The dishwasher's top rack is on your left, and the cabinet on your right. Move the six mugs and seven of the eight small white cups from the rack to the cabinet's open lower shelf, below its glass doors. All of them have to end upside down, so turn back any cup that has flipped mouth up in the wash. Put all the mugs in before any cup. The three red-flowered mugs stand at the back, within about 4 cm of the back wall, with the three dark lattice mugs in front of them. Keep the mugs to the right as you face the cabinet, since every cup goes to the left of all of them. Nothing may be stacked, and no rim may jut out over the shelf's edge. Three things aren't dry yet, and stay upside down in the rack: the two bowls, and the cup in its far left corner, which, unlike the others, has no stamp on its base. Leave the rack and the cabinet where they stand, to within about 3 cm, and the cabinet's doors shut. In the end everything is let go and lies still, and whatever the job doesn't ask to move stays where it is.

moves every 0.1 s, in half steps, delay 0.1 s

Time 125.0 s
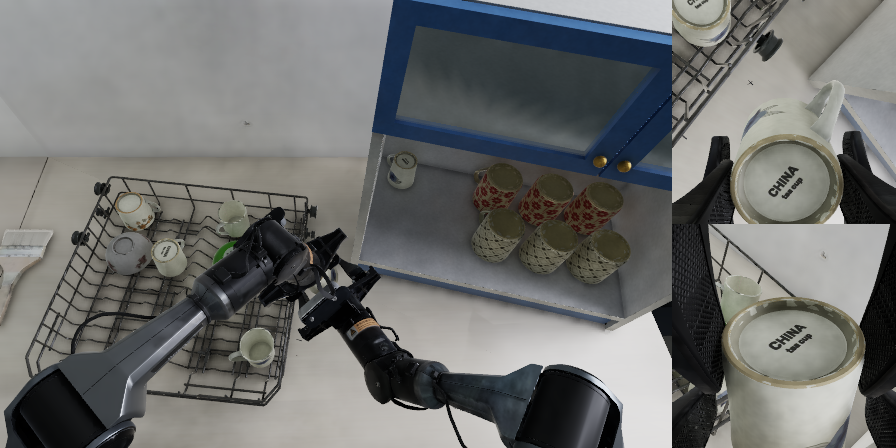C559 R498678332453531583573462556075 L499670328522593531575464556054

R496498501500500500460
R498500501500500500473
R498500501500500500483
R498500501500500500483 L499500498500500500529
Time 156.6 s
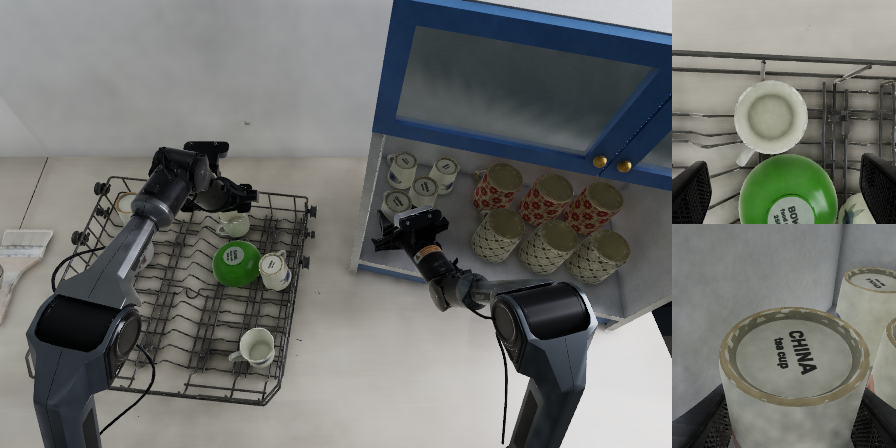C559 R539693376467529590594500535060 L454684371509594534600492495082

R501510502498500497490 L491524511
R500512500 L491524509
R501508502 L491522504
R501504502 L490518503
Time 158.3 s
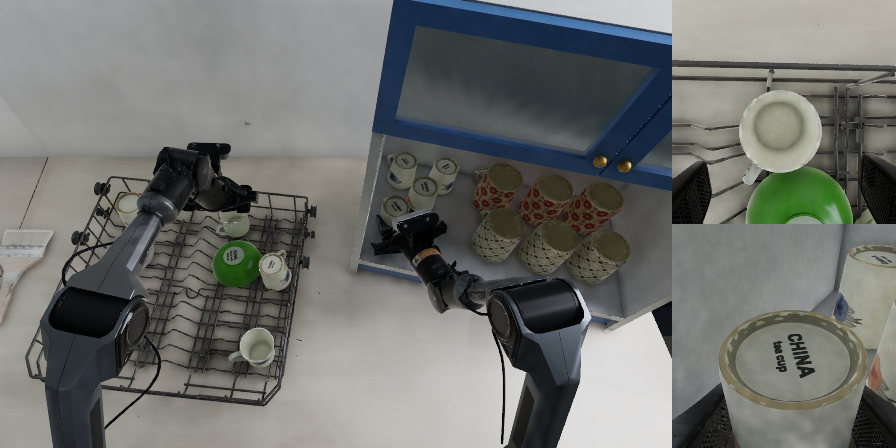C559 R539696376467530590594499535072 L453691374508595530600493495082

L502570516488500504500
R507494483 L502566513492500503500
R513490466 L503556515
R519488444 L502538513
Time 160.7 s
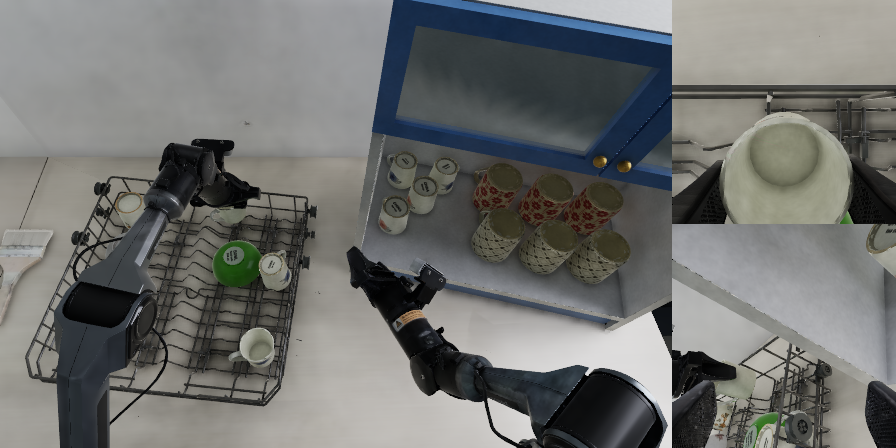C559 R520675337459523588556583504082 L454687375510594533599493490061

R464482467480504544500 L543468430495540479490
R465478469481504546500 L547480425492544476490
R465480469480504544500 L548480426496544474490
R465484466478504545500 L549478425497542472490
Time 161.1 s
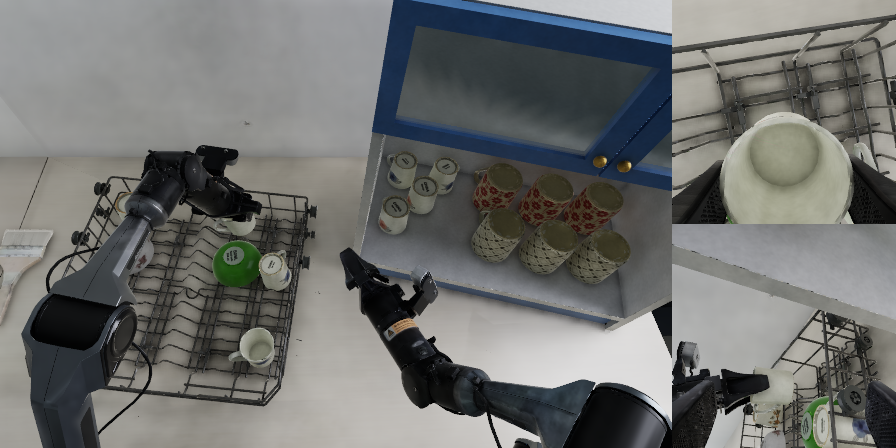C559 R514670332456520588533594496082 L461685363527593524593481469061

R467486465477502544500 L549472425501542470490
R469488463476502545500 L551468427502540469490
R469488463474502543500 L549462428507540468490
R469490463474500543500 L549460428508538467490
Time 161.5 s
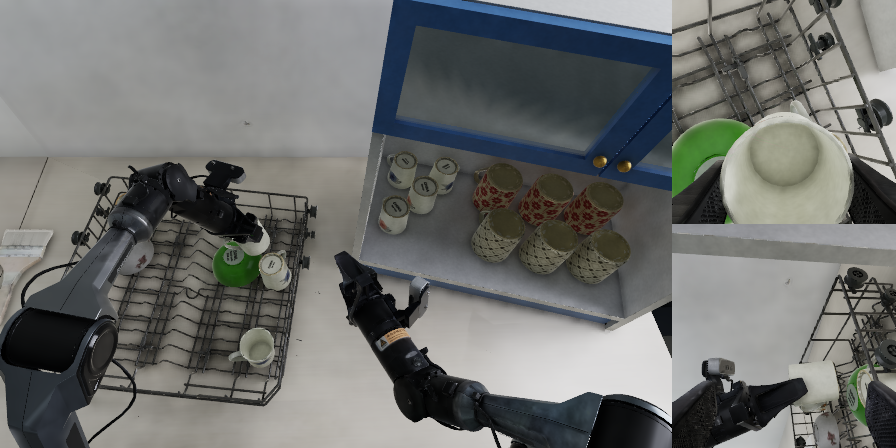C559 R509666327453517587508599485082 L468681351546587516580468449061

R469492461473500541500 L548456426511538465490
R471494459473500541500 L546452427515536462490
R471494459472500540500 L545450428516532461490
R471496459472500540500 L543448430520530459490
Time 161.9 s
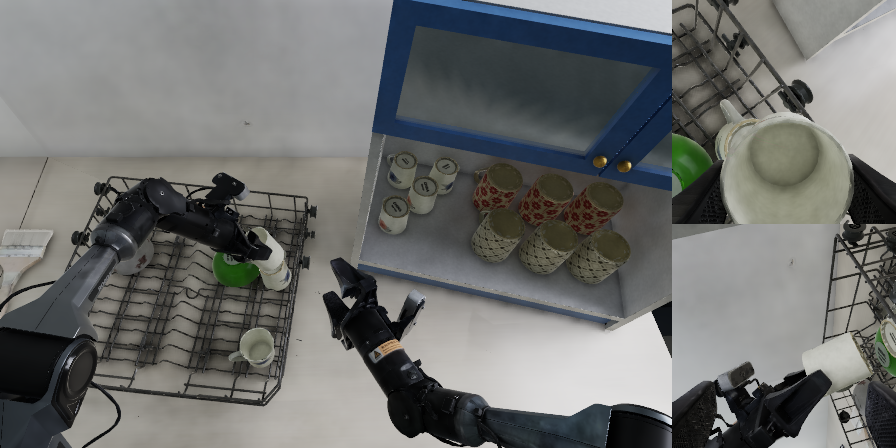C559 R505663321451516585484595473082 L475676341563577512562460432061

R471496459470498541500 L539446435524526461490
R472498461471498538500 L536444440526524461490
R480500472478498528500 L526456457519516472490
R480502475479498522500 L519458464519512472490
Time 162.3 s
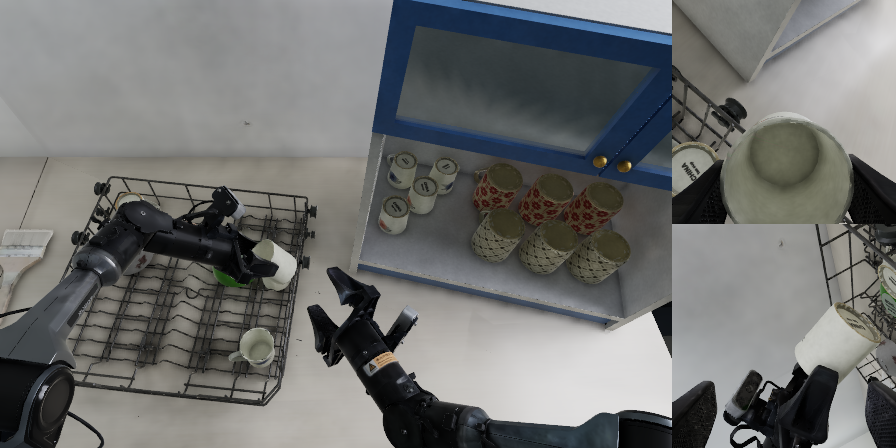C559 R501661316448516584464585461082 L480670332577563512545460420061

R480504475481498521500 L517458466519510474490
R477504475481498521500 L517458466519510474490
R480506480484496516500 L515464472515508479490
R480506490488496511500 L512468476512506482490
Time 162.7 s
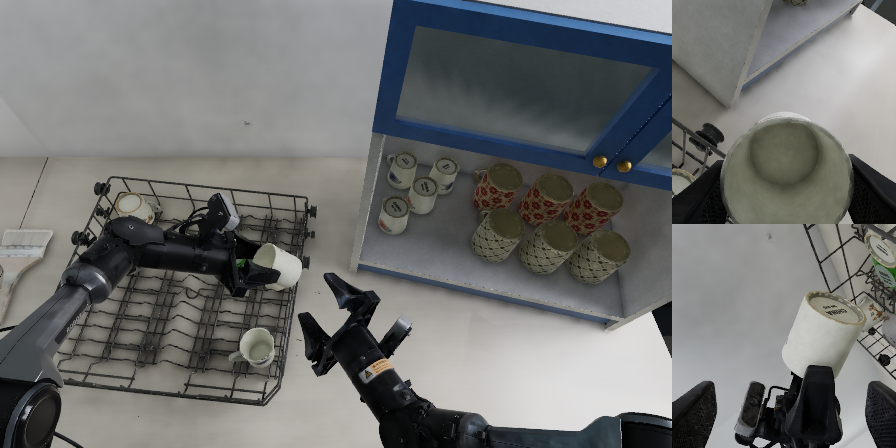C559 R498660313446517583454577455082 L481666328583554515539464415061

R479506495489496508500 L508470477510504483490
R476508498490496507500 L508470477512504482490
R476512500491496504500 L508468477512502482490
R474518501491496504500 L509468479512504482490
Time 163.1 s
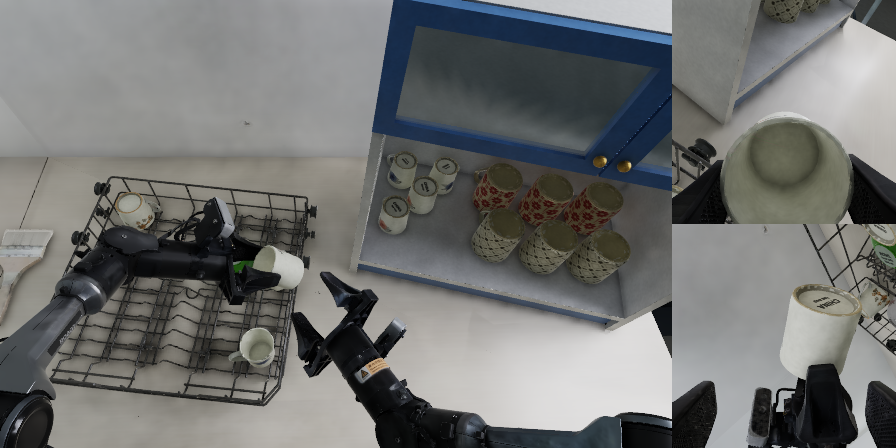C559 R496658313446516582449572453082 L482664326586548517536468412061

R473518500491496504500 L508468480511504485490
R478518501493496500500 L507474483508502487490
R486518498494496499500 L507478485505502489490
R490518497495496496500 L506482488502502489490
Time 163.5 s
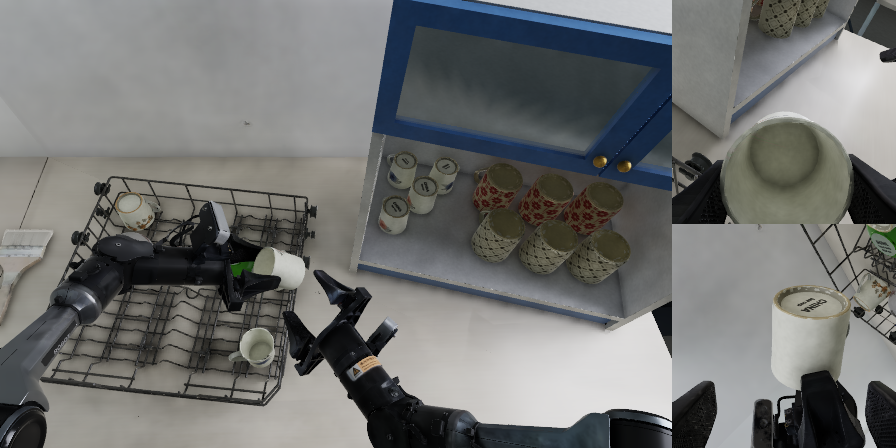C559 R494658314445516582447569451082 L482662325588544520534471411061

R492518499496496495500 L506484491500502490490
R493518497496496495500 L505484489500502493490
R493518497496496495500 L505484489500502493490
R493514497 L503486490500502493490
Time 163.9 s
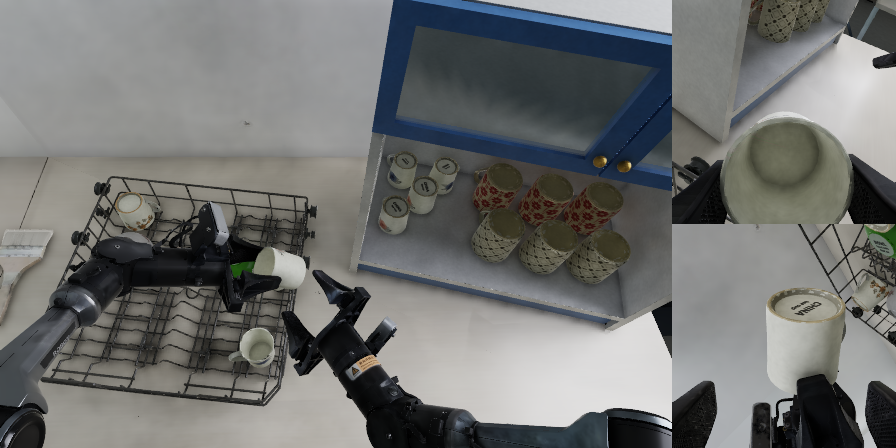C559 R493659314444517581448569450082 L482661325588543520534471411061

R496510498 L503490493498502494490
R499506498 L502496496
hold
hold
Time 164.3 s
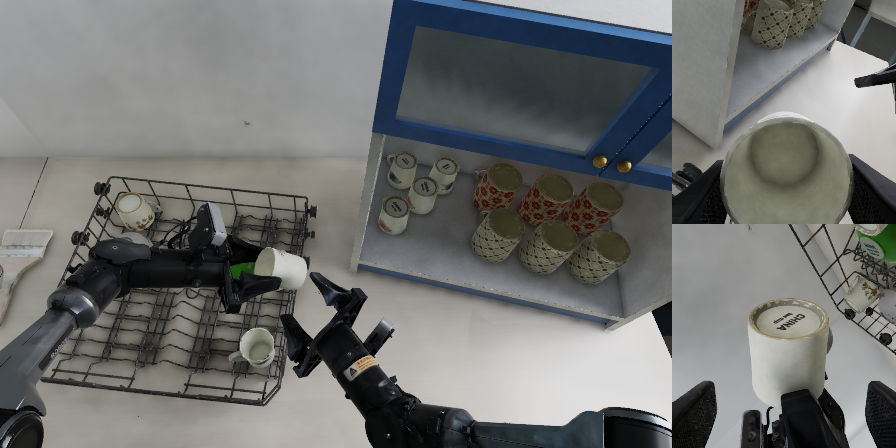C559 R493661314444518581449569449082 L483660324589541519533470410061

hold
R490506520499502498500
R479510540496504495500
R471512553
R465510555
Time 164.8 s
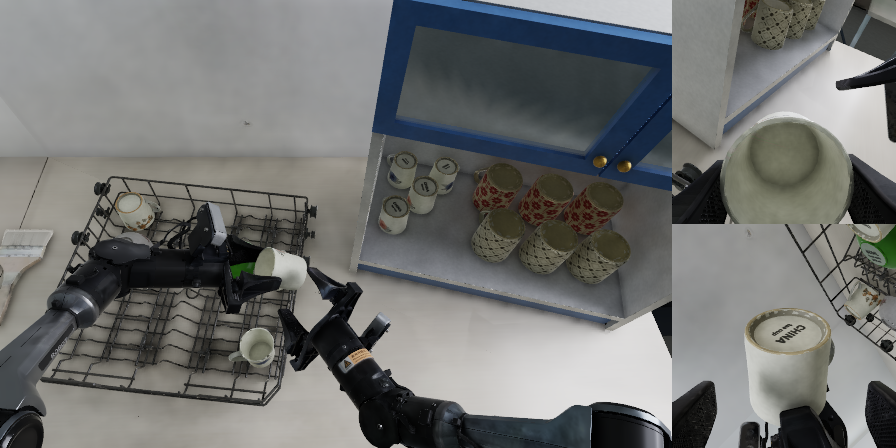C559 R490662319446520581449569449082 L483660324589541519533470411061

R466508549
R468506545
R476504532
R483500524
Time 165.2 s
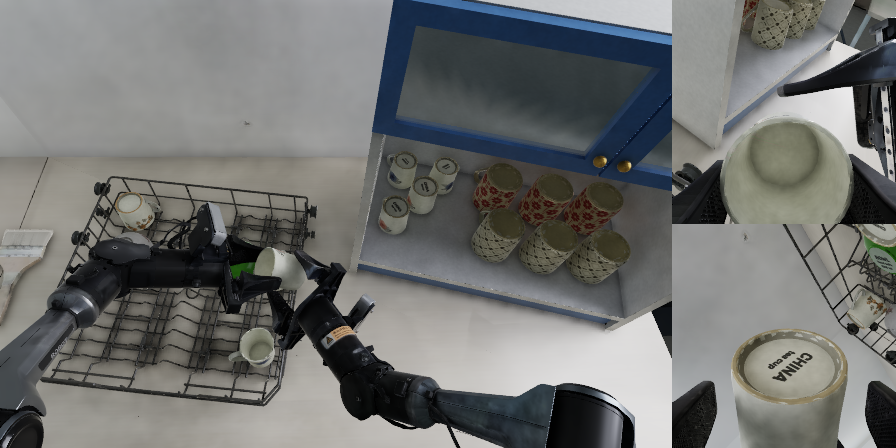C559 R485665326446521581450570449082 L483660324589541519533470411061

R491498511
R495496506
R497496502
R498496501
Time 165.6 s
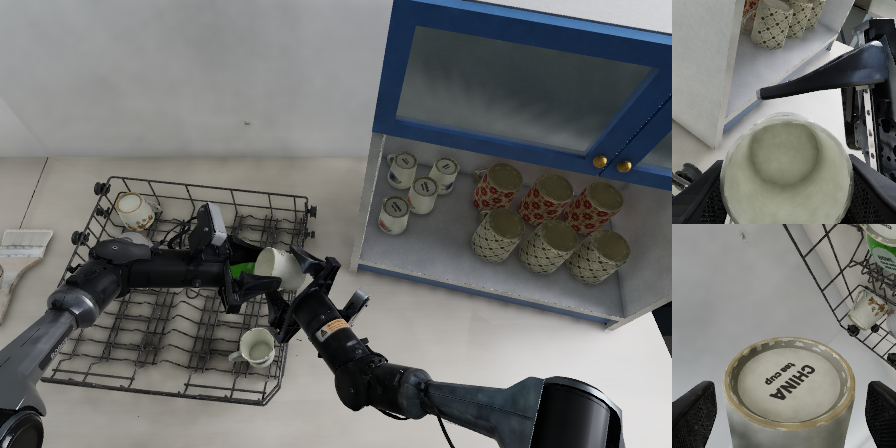C559 R484665328446521581450570448082 L483660324589541519533470411061

R498496501
R498494501
R500496503501500502460
R500496503500500500460
R498498501500500500473
R498498501502500499483
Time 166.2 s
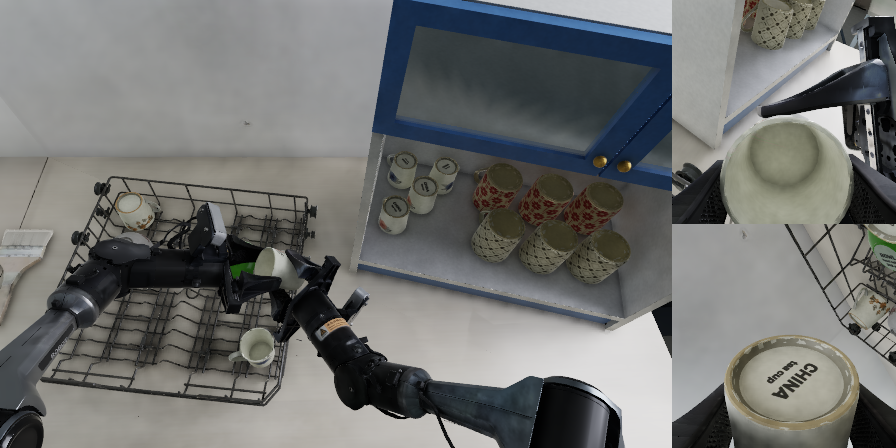C559 R484665328445521581450569448059 L483660324589541519533470411061

R500500500502500499483 L500500500501500502523
R500500500502500499483 L497498500501500502523
R519496499506502501490 L486496498500500500517
R539490496510504503490 L476492495
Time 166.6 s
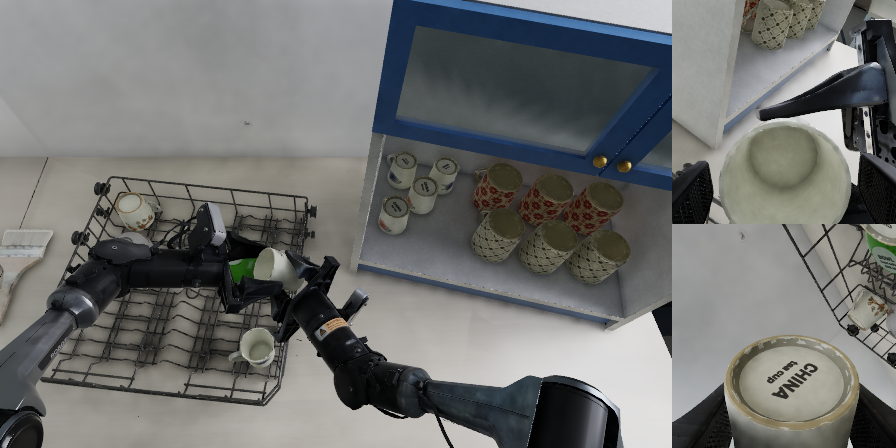C559 R484665328445521581450570448059 L483659324590540519533470410082

R561502503516506491490 L473506493497506512500
R576508509519510479490 L473522490491514526500
R576512517523510466490 L481540494490518537500
R574514521525510460490 L487550502489518543500
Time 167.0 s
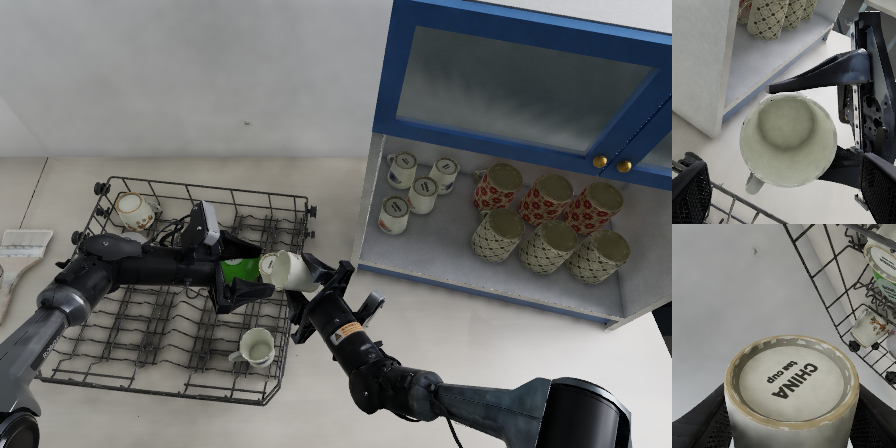C559 R494669329450521584457578454059 L479660322587548513530471409082

R572514522524510455490 L488558511489514547500
R572512522524512455490 L491560514491514549500
R573512519521512453490 L486558522493510549500
R573512519521512453490 L484556529496508550500
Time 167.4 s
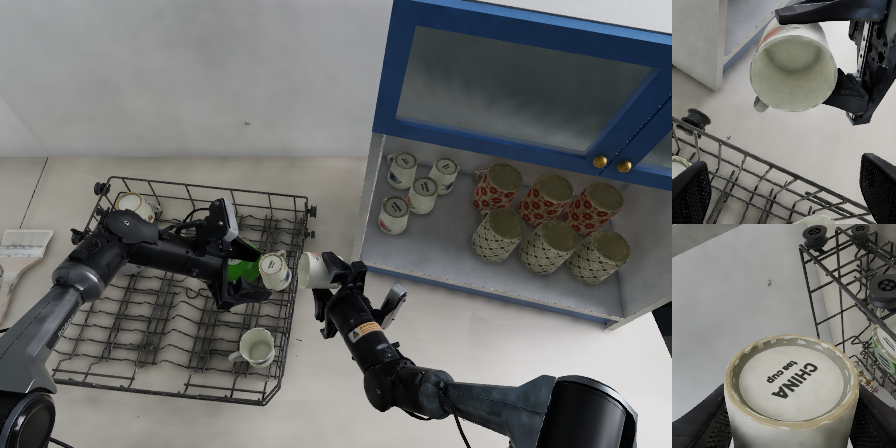C559 R504673332459524588477591465059 L478668324573568503529473408082

R573514516518510453490 L480552537502504550500
R573514516518510453490 L477548544505502551500
R572514515517510451490 L476540552509500550500
R571514513515510449490 L474536560513498549500
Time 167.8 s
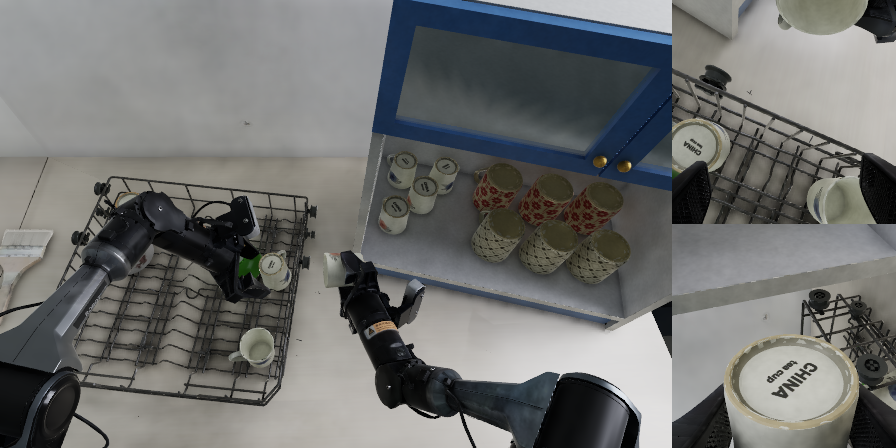C559 R514676335469526591502596473059 L475675329553585501531481407082

R570514511513510449490 L476534569515494548500
R571516510511508447490 L478532575518492546500
R570514511511508447490 L488538565514492537500
R570512511511508447490 L496542557513494528500
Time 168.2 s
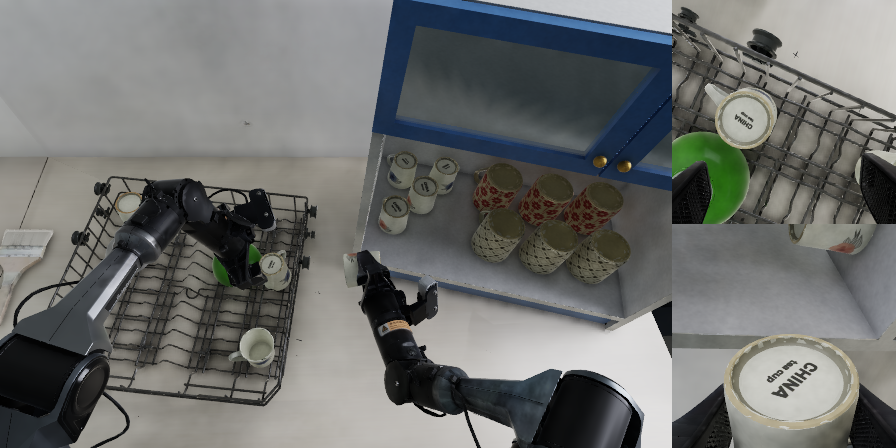C559 R524679337479529594527593478059 L472680338532595506535495407082

R565506515511508447490 L503542542507496517500
R563502519511508447490 L506538533507498510500
R561496523513508446490 L504524526506498505500
R560492526513508446490 L502510523507498503500
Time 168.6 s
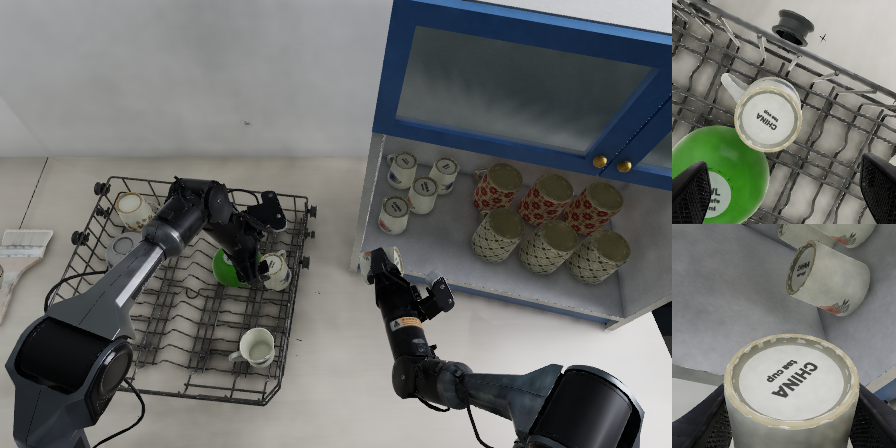C559 R532680340490528595552584481059 L473687341525597506536496407082

R557492528510508446490 L500502520507498503500
R557494528509508447490 L501500519508498501500
R554494530509508447490 L500500517508498501500
R555492532509508447490 L500500517507498503500
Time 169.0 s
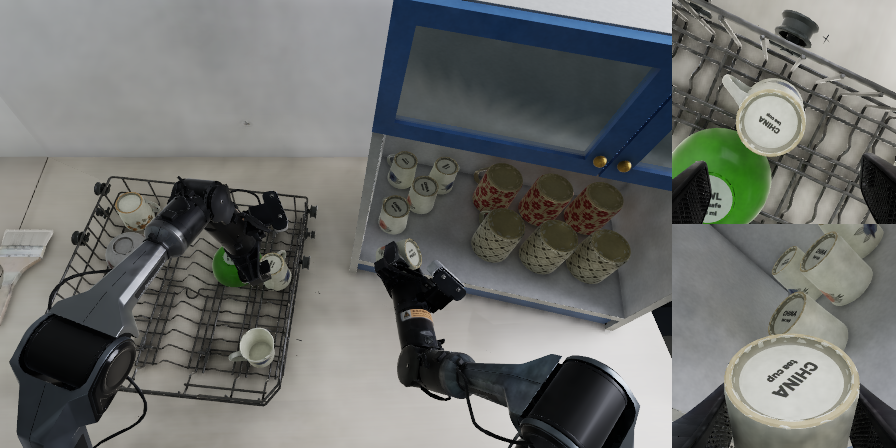C559 R541680345500527596573566482059 L473687341525596507536497407082

R553492533506508447490 L499500513507500503500
R551492533504508448490 L499500508
R551492533503508446490 L499500506
R553494533503508446490
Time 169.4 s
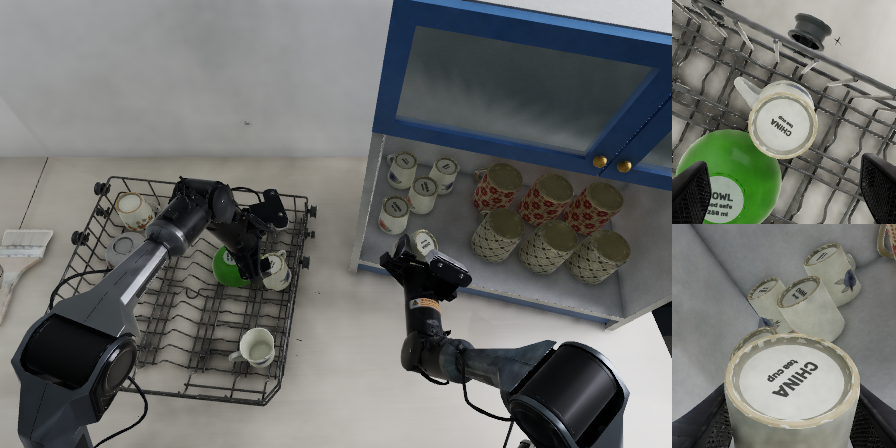C559 R549681350511525596588542479059 L473687343524597510537500407082

R558496532501510447490
R558498532500510448490
R558502540497508451490
R557504545495506452490
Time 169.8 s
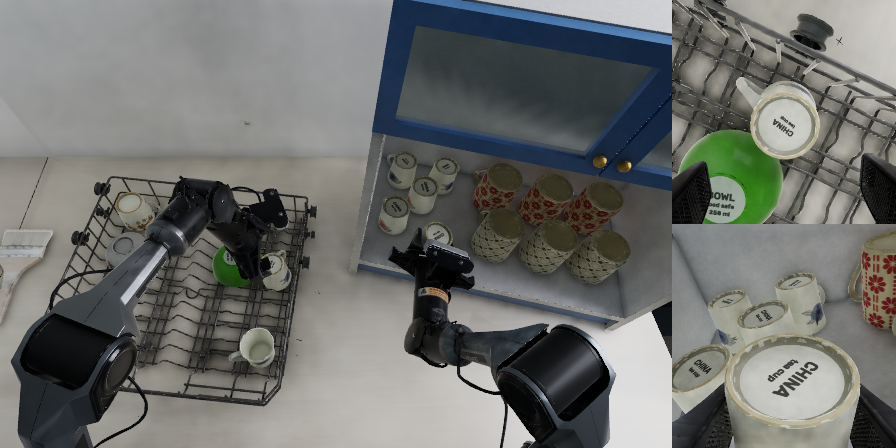C559 R558683355522523595595516474059 L473687343524597510537500407082

R548504559497504465490
R536504568501502477490
R519500550503500490490
R513502545
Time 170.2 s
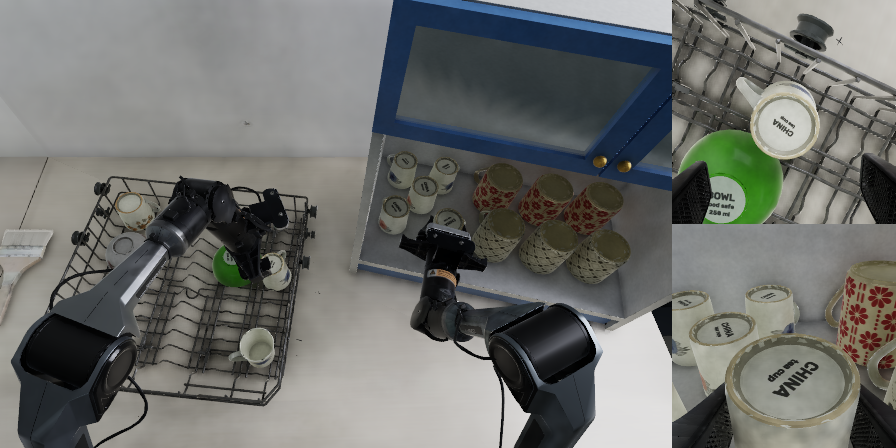C559 R565684365527521594596501472059 L473687343524597510537500407082

R510506542
R512506543
R509504533
R503510518
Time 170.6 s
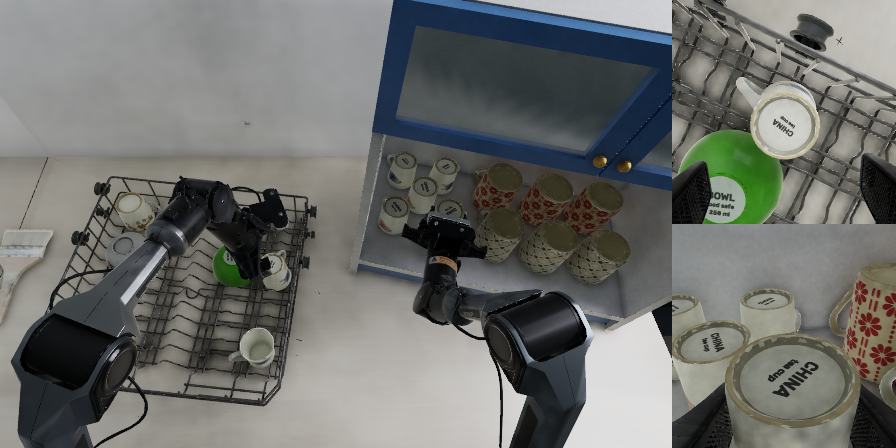C559 R567686372527522594596501472059 L473687343524597510537500407082

R499514506499498498490
R498516501
R500512500
R500510500501500502490
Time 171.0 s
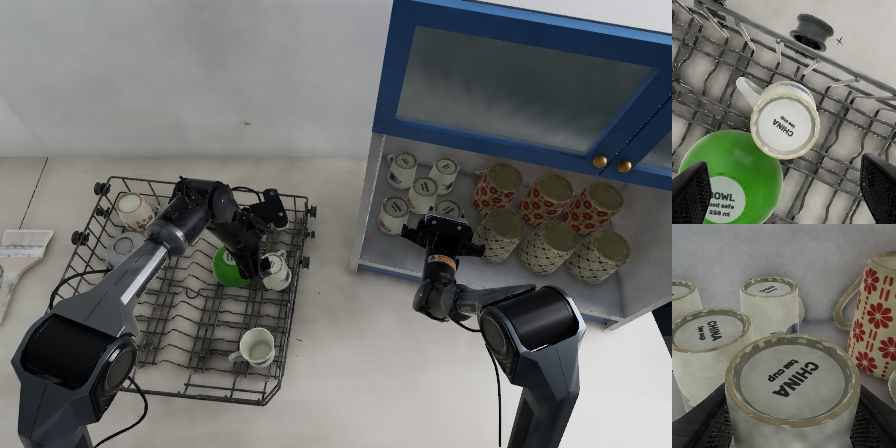C559 R567690372526524594596499473059 L473687343524597510537500407082

R502508499
R502506499501500502490
R502502499
hold
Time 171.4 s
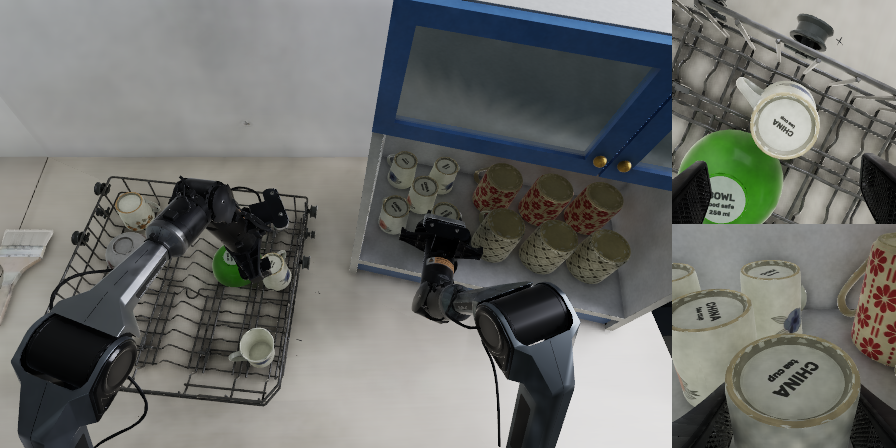C559 R566693372526525593596499474059 L473687343524597510537500407082

hold
hold
R503498498
hold
hold
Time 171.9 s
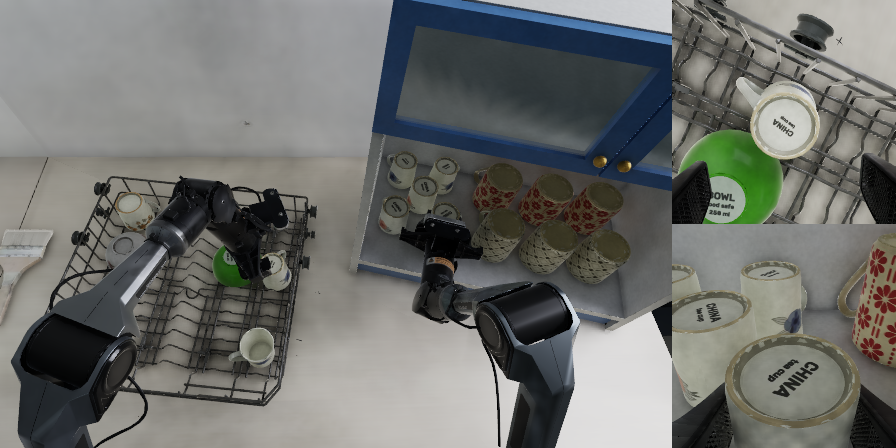C559 R566692372526524593596500474059 L473687343524597510537500407082

hold
hold
hold
hold
